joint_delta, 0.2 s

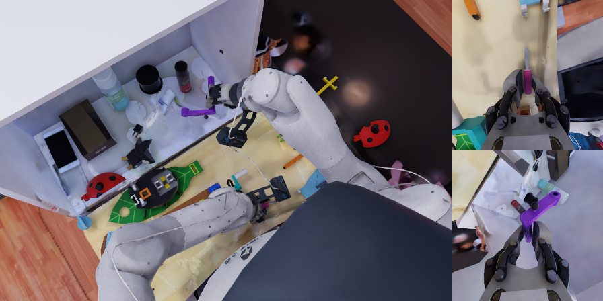R joints -75 -72 81 -113 126 -57 -81, 490 -165 282, 56 33 -76, 42 68 60, 16. L joints 30 -103 43 -63 25 -8 -14, 213 -157 11, -12 -49 -87, -97 23 1, 15. Camera 131 39 1150, 25 -17 -95, -57 -82 0

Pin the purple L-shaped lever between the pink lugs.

R500500500500500500500484 L449535470418468509474485
